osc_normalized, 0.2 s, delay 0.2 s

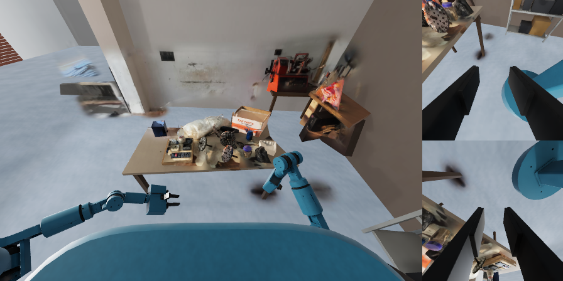R 438 -315 196, 8 10 -99, -76 65 0, 24. L 378 195 159, 18 -79 -58, -97 -23 1, 37. Base. Camera 60 1 936, 72 0 -70, -1 -100 0

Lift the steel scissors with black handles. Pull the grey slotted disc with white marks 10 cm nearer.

[0.000, 0.000, 0.000, 0.000, 0.000, 0.000, 0.33, 0.000, 0.000, 0.000, 0.000, 0.000, 0.000, -0.01, 0.063, -0.004, 0.000]
